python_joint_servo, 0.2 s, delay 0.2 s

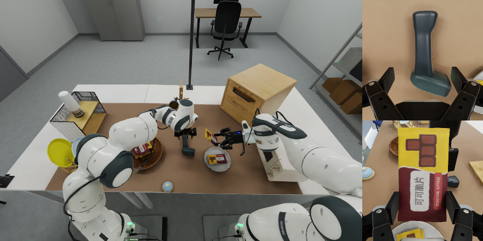R joints 10 -21 -11 -151 72 116 -123, 416 -183 200, 13 90 -43, 99 -15 0, 66. L joints -34 17 -7 -105 2 123 -43, 496 -2 95, 0 0 -100, 5 -100 0, 87. Camera -81 17 964, 65 1 -76, 1 -100 -1
right.servo_j([0.172, -0.358, -0.190, -2.630, 1.262, 2.018, -2.155])
right.gripper.move(0.066)
left.servo_j([-0.600, 0.301, -0.126, -1.828, 0.028, 2.145, -0.750])
left.gripper.move(0.087)

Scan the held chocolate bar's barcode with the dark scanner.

right.servo_j([0.172, -0.353, -0.199, -2.613, 1.254, 1.978, -2.154])
right.gripper.move(0.026)
left.servo_j([-0.610, 0.301, -0.113, -1.815, 0.033, 2.116, -0.775])
left.gripper.move(0.088)
